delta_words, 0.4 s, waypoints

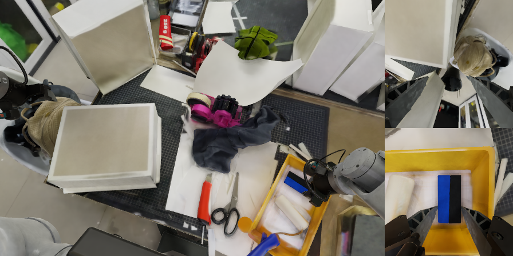R 365 750 159, -11 99 9, 59 -1 81, 47. L -458 599 388, 11 94 32, -97 17 -16, 83. Camera 787, 0 90 44, 100 0 0

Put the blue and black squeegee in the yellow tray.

R down 5 near 1 tipaway 0 open 10 L right 0
